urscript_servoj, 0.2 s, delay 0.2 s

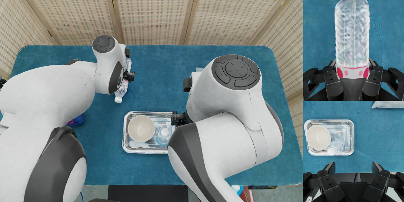R joints 33 -24 -11 -142 -5 119 -23, 384 -93 295, 0 0 -100, 8 -100 0, 72. L joints -10 27 5 -118 -3 154 -48, 627 198 75, 15 0 -99, -1 -100 0, 56. Camera 226 14 867, 36 4 -93, 11 -99 0
servoj([0.5844, -0.4111, -0.1851, -2.4838, -0.0873, 2.0800, -0.4063]) # right
rq_move(39) # right
servoj([-0.1830, 0.4800, 0.0921, -2.0614, -0.0591, 2.6903, -0.8299]) # left
rq_move(88) # left

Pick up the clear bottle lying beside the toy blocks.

rq_move(40) # right
servoj([-0.1718, 0.4861, 0.0786, -2.0361, -0.0927, 2.6515, -0.8375]) # left
rq_move(208) # left
